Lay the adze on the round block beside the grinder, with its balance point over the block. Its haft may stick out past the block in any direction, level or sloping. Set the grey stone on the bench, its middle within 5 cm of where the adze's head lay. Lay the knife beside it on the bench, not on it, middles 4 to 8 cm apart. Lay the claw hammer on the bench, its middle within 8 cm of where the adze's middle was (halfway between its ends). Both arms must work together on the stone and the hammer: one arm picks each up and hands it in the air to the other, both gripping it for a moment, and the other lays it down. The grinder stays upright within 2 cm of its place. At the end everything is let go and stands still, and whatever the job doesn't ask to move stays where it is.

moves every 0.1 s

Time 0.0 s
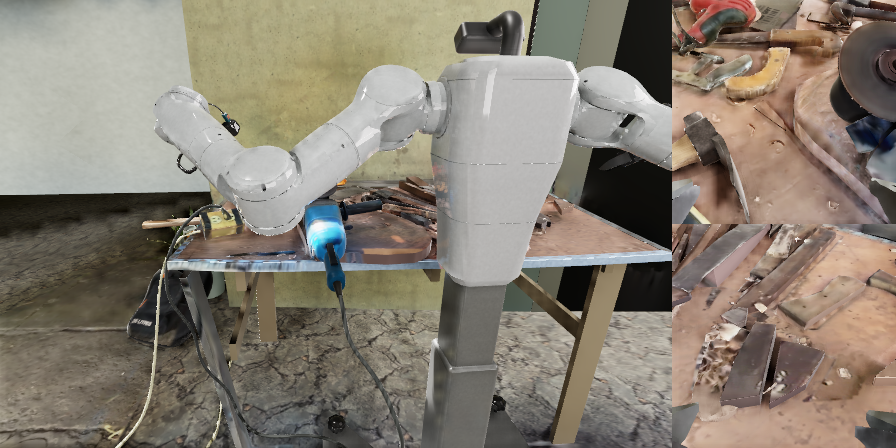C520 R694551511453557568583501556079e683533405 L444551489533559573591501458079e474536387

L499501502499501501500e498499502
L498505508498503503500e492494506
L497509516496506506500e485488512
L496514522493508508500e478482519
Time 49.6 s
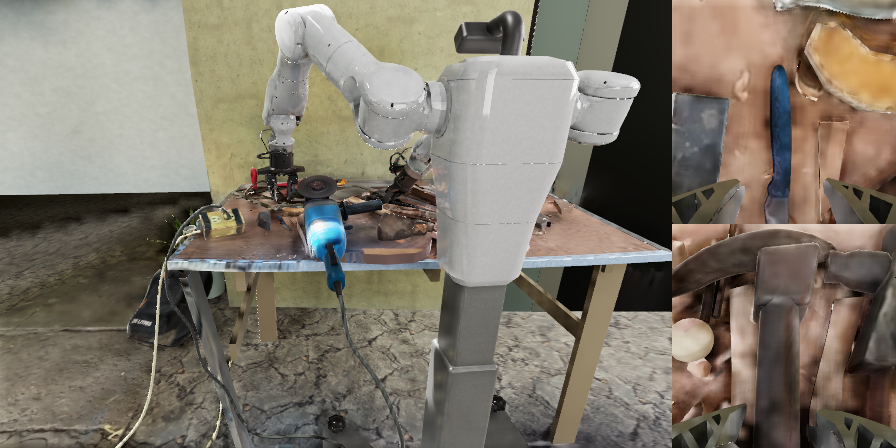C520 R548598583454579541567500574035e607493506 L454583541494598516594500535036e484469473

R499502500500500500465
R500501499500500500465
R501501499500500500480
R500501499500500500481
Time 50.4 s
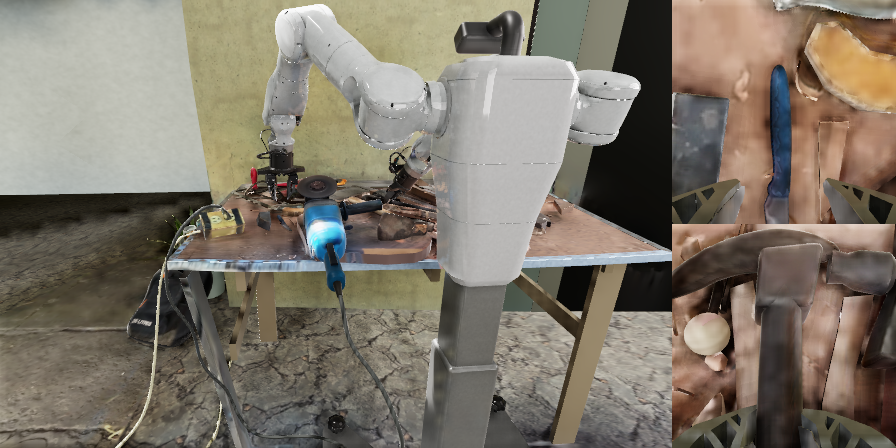C520 R547596580455580540567501575020e607490505 L454583541494598516594500535036e484469473

R495445501
R499450495502493501490
R505463486502485501490
R509472482501483501490
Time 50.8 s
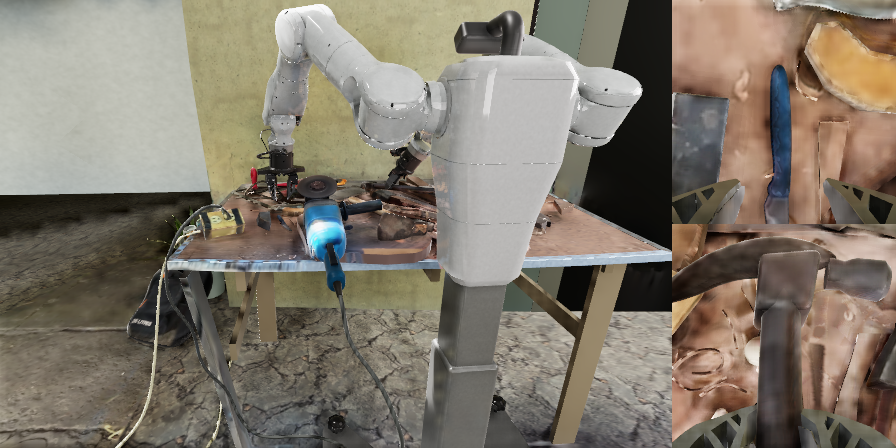C520 R547581574449580532554501584020e610477501 L454583541494598516594500535036e484469473

R510471484501483501490
R509471484502483501490e508478490
R509471483502484501490e507479489
R510472482501483501490
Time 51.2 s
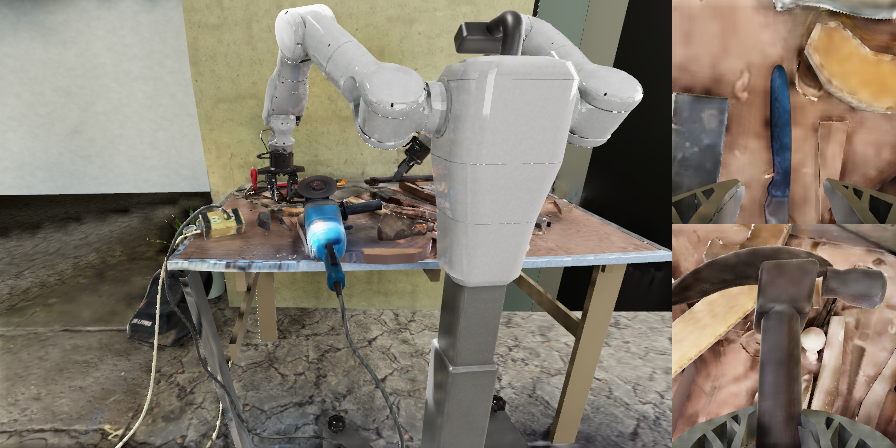C520 R551571564442580517530501595020e614469498 L454583541494598516594500535036e484469473

R509472482501483501490
R509472482502484501490
R508472480501483501490
R509472480501483501490
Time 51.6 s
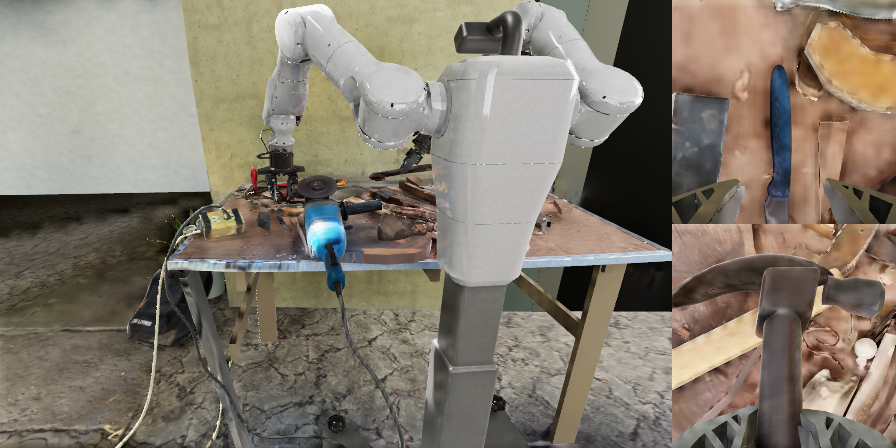C520 R554563555440580503507501600020e617464494 L454583541494598516594500535036e484469473

R509472481502483502490
R507477485501483502490
R505482489501483501490
R501489498501491501490
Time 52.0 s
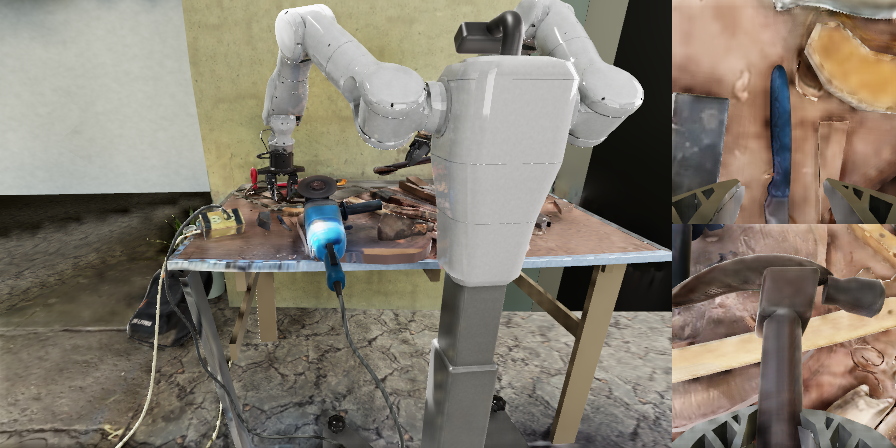C520 R558555547441579487479501598020e620461493 L454583541494598516594500535036e484469473

R499494503
R499496503
R499496502
R498496502
R498496502
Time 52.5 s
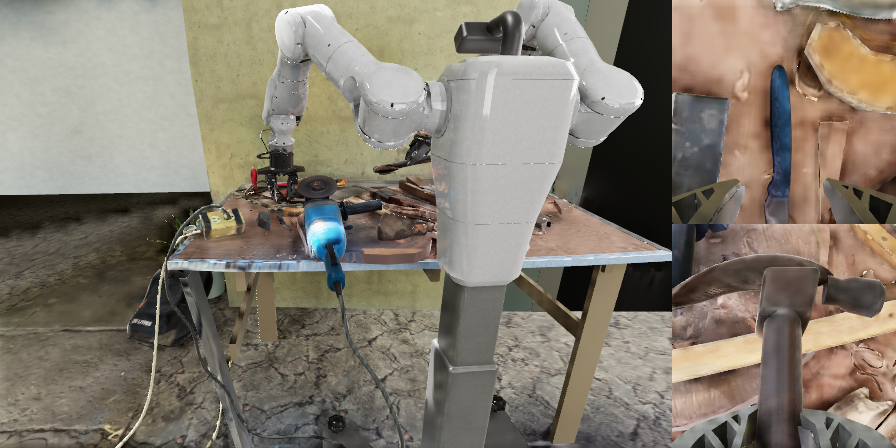C520 R558555547441579486479501598020e620461493 L454583541494598516594500535036e484469473

R499497502
R500498502
R499498501
hold
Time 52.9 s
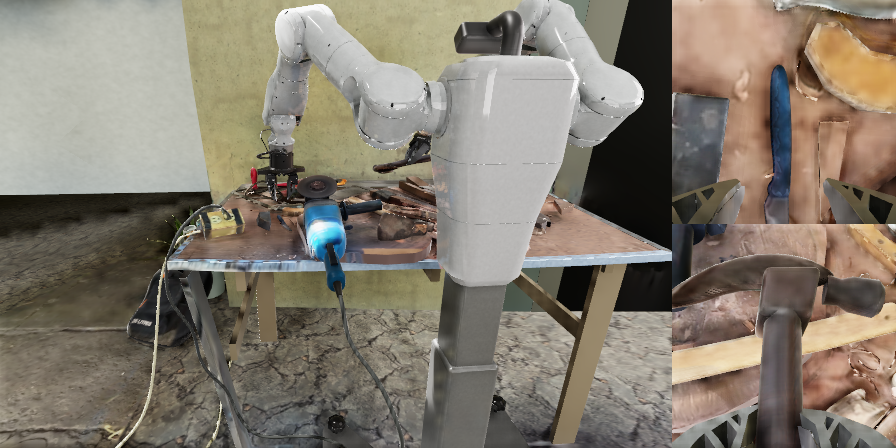C520 R558554547440579487479500598020e620461493 L454583541494598516594500535036e484469473

hold
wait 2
L502499503501501500500e501499500
L508496513504504499500e502499500
L517491526509509498500e503498500
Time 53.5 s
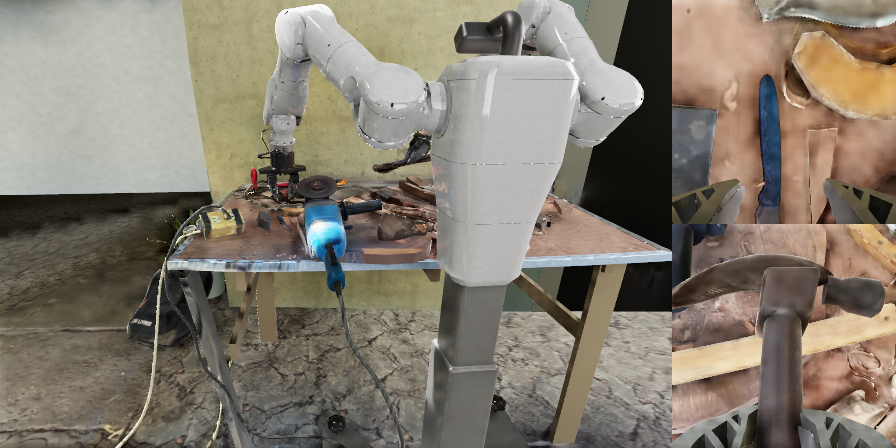C520 R558554547440579487479500598020e620461493 L456582545496598521595497531036e484469473

L528485538514513497500e504496500
L540480543516518495500e504495500
L551474545518522494500e505495500
L561468543519526493500e505494500
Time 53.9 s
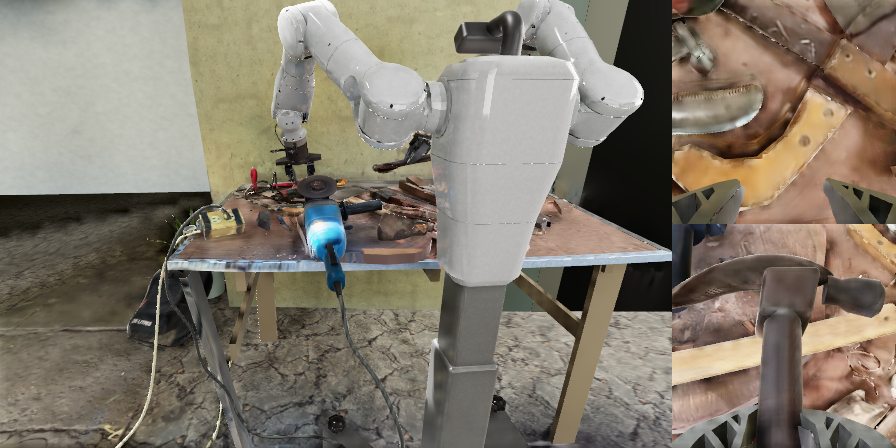C520 R558554547440579487479500598020e620461493 L474573562513589544599486500036e485467473

L572464534518531492500e506494500
L579461523518534492500e506494500
L582461509516536492500e506493499
L581463493514538492500e506494499
